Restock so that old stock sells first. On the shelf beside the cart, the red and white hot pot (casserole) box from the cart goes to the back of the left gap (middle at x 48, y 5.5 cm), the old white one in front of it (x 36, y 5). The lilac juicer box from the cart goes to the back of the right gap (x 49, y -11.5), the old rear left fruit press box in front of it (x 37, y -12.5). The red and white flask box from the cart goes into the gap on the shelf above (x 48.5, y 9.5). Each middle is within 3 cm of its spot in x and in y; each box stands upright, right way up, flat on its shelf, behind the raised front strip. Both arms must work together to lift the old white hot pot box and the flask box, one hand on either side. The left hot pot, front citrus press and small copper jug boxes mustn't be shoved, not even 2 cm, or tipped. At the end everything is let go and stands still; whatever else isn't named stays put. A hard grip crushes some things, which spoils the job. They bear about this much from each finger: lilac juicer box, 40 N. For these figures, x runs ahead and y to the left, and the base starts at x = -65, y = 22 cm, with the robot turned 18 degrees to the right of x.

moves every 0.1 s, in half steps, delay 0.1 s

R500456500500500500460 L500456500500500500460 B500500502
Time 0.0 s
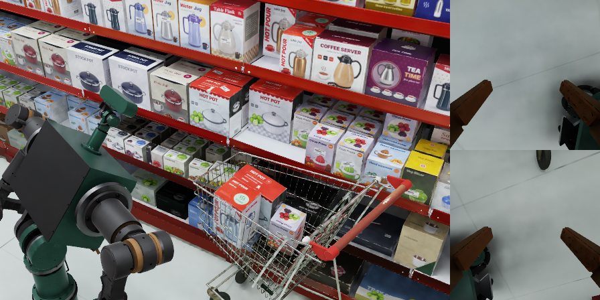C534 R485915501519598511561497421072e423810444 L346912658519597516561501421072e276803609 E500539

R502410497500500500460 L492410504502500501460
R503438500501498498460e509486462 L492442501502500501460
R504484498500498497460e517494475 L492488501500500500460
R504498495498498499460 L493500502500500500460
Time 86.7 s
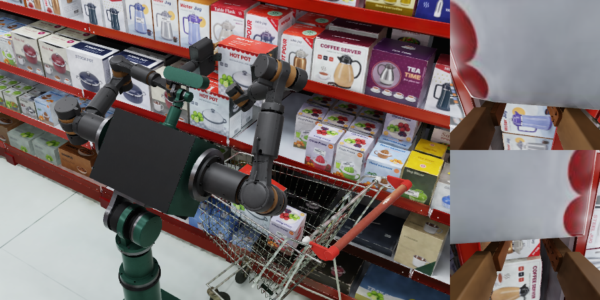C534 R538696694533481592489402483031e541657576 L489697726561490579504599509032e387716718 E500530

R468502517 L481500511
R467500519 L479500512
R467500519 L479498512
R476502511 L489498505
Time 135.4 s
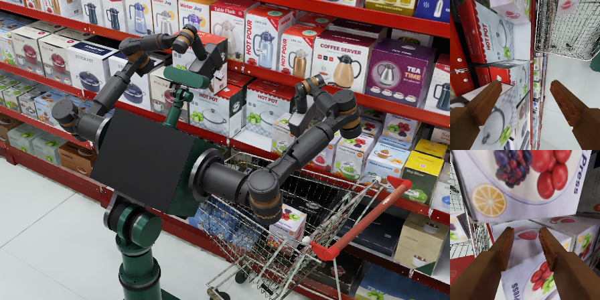C534 R576768679520586546555451568026e589695576 L486721689530590533450544426051e406690701 E500530

R493514512
R483506518501496502500
R479502519501494502500
R481502518501496502500
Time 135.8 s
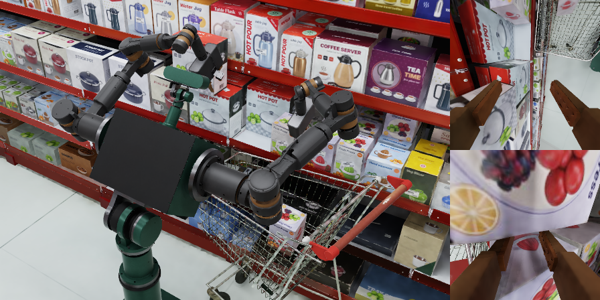C534 R575772681520586546553451569026e588697579 L486721689530590533450544426051e406690701 E500530

R477502520501496502500
R477502520498494501500
R477502520
R479502519501496502500
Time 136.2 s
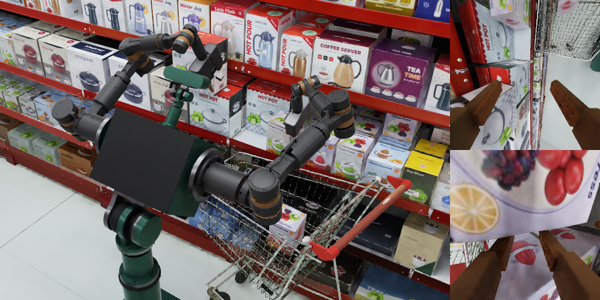C534 R571772686517587547551451571026e585698582 L486721689530590533450544426051e406690701 E500530

R486502512
R488502511
R481502515500498500500
R475502517
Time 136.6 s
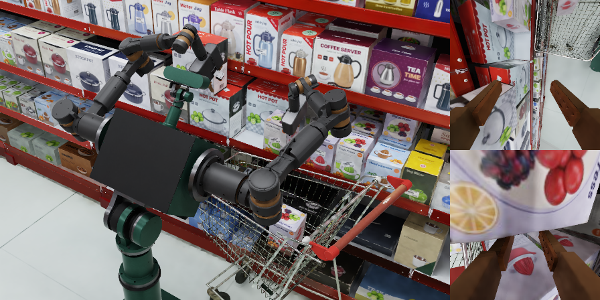C534 R567772688516586548550451571026e583699584 L486721689530590533450544426051e406690701 E500530

R475502517501496502500
R475502517
R477502516
R475500517501498502500
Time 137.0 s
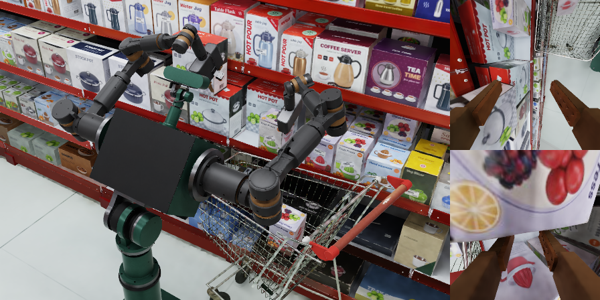C534 R563772692515586549549451572026e581700587 L486721689530590533450544426051e406690701 E500530

R475502517
R485502510
R483502511501498502500
R478502514
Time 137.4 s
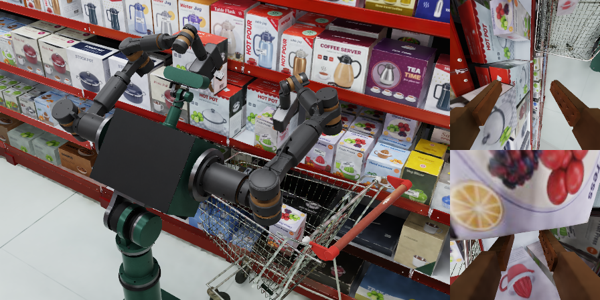C534 R559772695514586549549451572026e578700590 L486721689530590533450544426051e406690701 E500530

R476502514
R474500515
R475502517501498502500
R475502517
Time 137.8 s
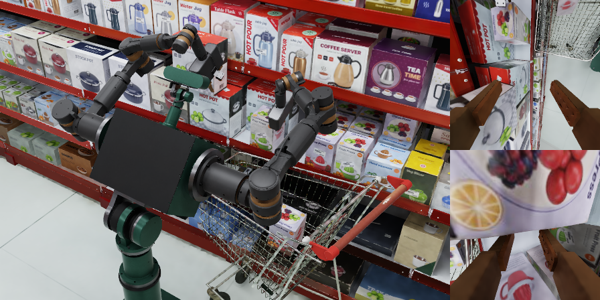C534 R554772697513586550549451572026e575701593 L486721689530590533450544426051e406690701 E500530

R476502514
R474500515499498503500
R474502515
R477502516
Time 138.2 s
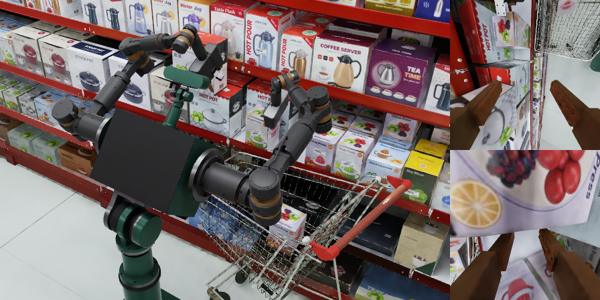C534 R549772701511586550549451573026e571702596 L486721688530590533450544426051e406690701 E500530

R492494503
R509486492
R502460477
R488436465
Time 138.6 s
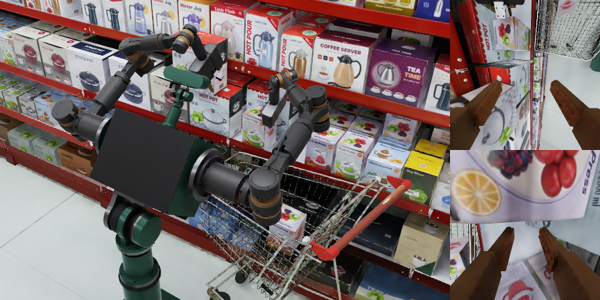C534 R547769701510586550549452573026e570701596 L486721689530590533450544426051e406690701 E500530

R482436459
R484448455
R478446438
R472440422
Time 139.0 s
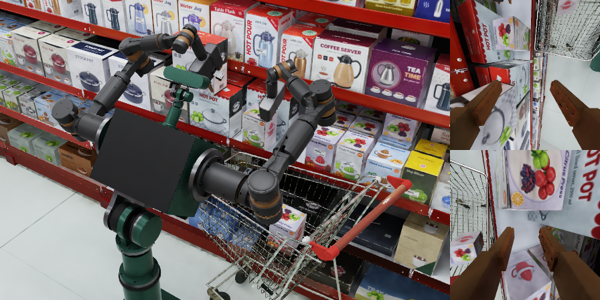C534 R543757691510586550549452573026e573691589 L486721689530590533450544426051e406690701 E500530

R471438416
R471438416
R483464453
R499490491
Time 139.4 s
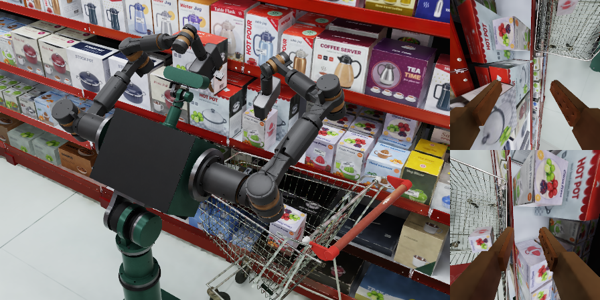C534 R536745675509586550549452573026e576681580 L486721689530590533450544426051e406690701 E500530

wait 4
B501498495
B501498489
B501497485
B501497483
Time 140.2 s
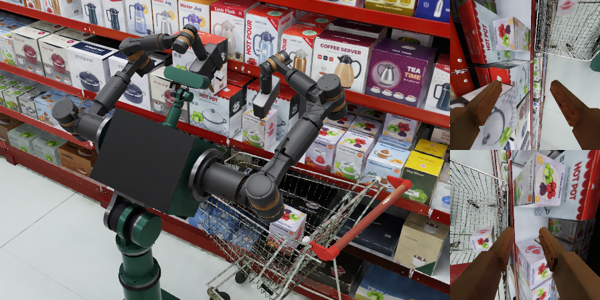C534 R537744674509586551549452573026e577680578 L486721688530590532449544426051e407690701 E500530

B501497482
B502497481
B502496481
B502496481
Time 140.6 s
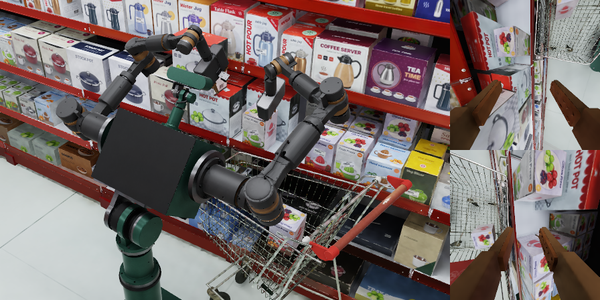C534 R541744670511586550551452571026e578680572 L492721686531590531447544428051e412690701 E500530

B502496481
B501497481
B501497481
B501497486
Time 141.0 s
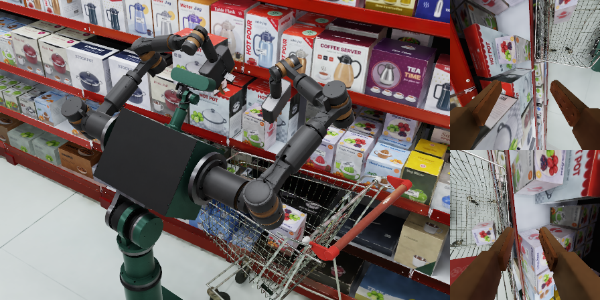C534 R546744666513586550554452569026e579680567 L497721683532590530444544429051e418690701 E500530

B501497491
B501498495
hold
hold
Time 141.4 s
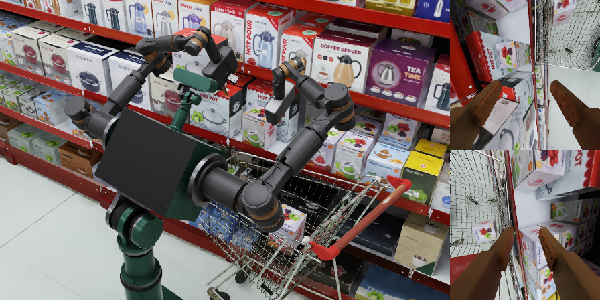C534 R549744662514586550555452568026e580680563 L500721681533590530443544431051e422690701 E500530

hold
hold
L512522498500498500500e510512500
L541580493503492500500e535542492
L569654474506488501500e566582479
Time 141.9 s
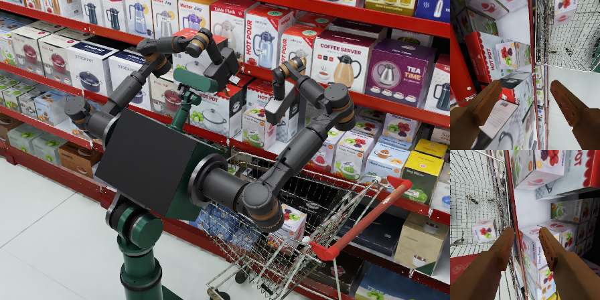C534 R549744662514586550555452568026e580680563 L503725682533589531445545430051e425694700 E500530

L581710444507490502500e585616464
L576738407506496501500e586634447
L558738372502504496500e576640435
L534710353499512493500e558628432
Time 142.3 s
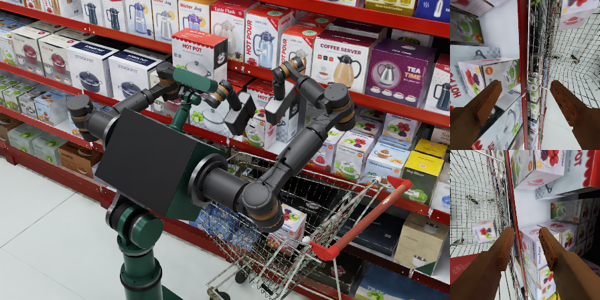C534 R549744662514586550555452568026e580680563 L520768668533587537451549428051e440715692 E500530

L513662362495514494500e539602437
L502596405495510497500e521562459
L498538460e509526482
L499508493
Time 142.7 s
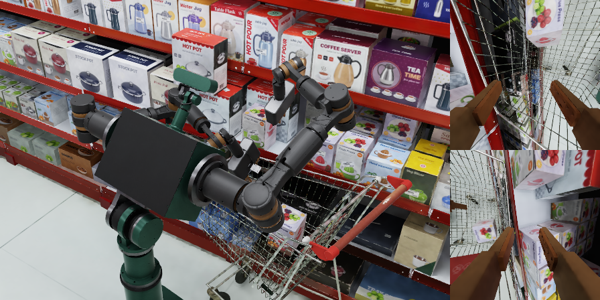C534 R549744662514586550555452568026e580680563 L523797644539586532447550432051e448734681 E500530

hold
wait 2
L509522492e504512489
L532574479498498501500e514544463
L548628461499496498500e521574431
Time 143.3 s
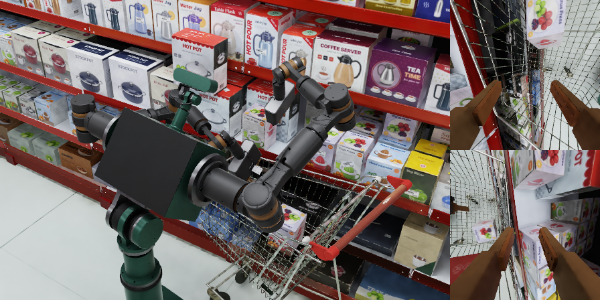C534 R549744662514586550555452568026e580680563 L524798644540586533448551432051e448735680 E500530

L549648447e519586412
L541628446503502497500e513576412
L525580458502504496500e504550439
L506532479e501520476
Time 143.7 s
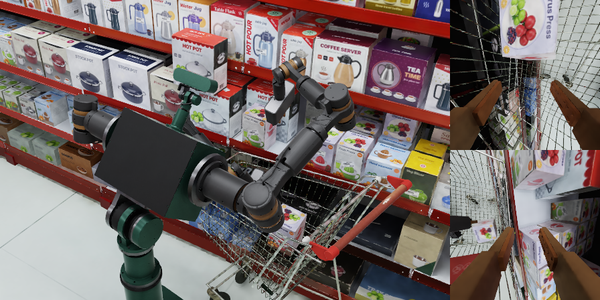C534 R549744662514586550555452568026e580680563 L535827634541585533449552431051e452751664 E500530

L499506493
hold
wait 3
R504508499502502499500e503502497
R517530496501506494500e506506501
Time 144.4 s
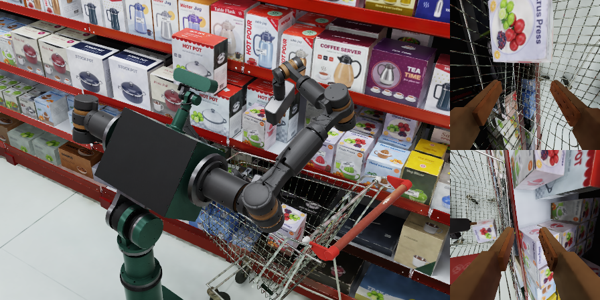C534 R549744662515586550556451567026e580680563 L535829632542585533449552432051e452753661 E500530

R536560491500510490500e508514504
R553586485500514487500e511520507
R563606479499516483500e512526508
R568620470499514480500e513532513
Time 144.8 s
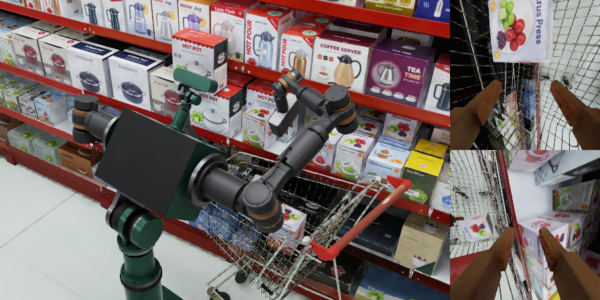C534 R559758660526583548558446562026e582683564 L535829632542585533449552432051e452753661 E500530

R565630459502510480500e515534511
R561636448503508482500e516536510
R552636437502504483500e515538511
R538634430501498489500e515540511
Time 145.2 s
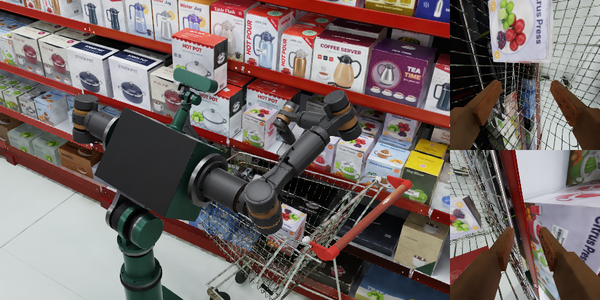C534 R573785651542577548554436555026e585691566 L535829632542585533449552432051e452753661 E500530

R525630420501492494500e515538509
R510624411499488498500e512538508
R498616406497488503500e510538510
R485604403495488507500e508534509
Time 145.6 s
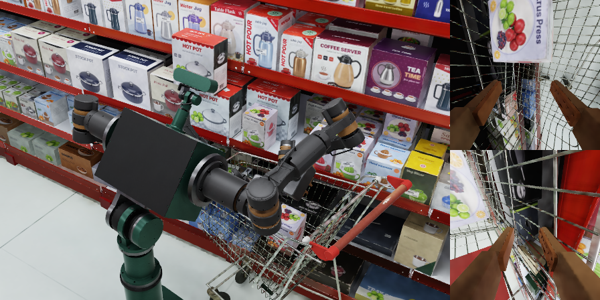C534 R578812635542575551549434557026e588698568 L535829632542585533449552432051e452753661 E500530

R478590404493486511500e508530506
R476574411493488514500e507526505
R478558423493492511500e505522503
R483542442494494508500e504518505
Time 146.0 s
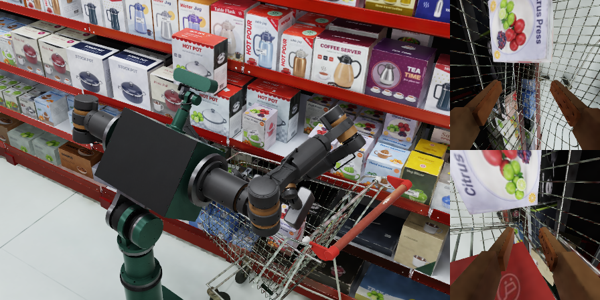C534 R573830616532580551549440563026e589704569 L535829632542585533449552432051e452753661 E500530

R488524463495496507500e501508502
R496508485e500502500
hold
hold
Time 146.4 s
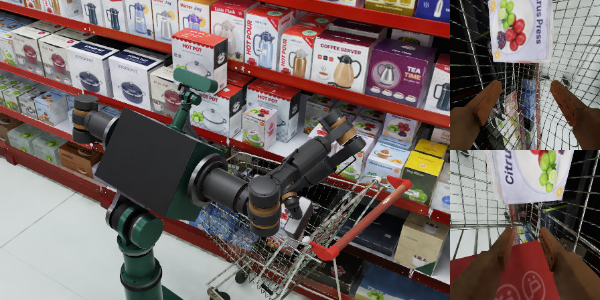C534 R571834609528582550549443566026e590706570 L535829632542585533449552432051e452753661 E500530

hold
hold
R502510509500500500525 L504510505
R503520516500500500525 L508522509
R504522517502500499516 L510524512501498502500
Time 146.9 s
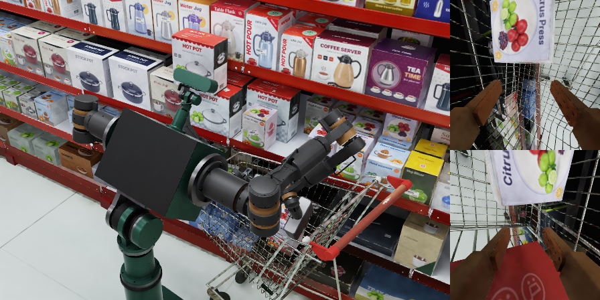C534 R571836611527582550549443566040e589707570 L536830633542585533449552431051e452754661 E500530

R503522516500500500505 L509524511
R503524516 L509524508
R503522516 L509524511
R503516510 L506518508
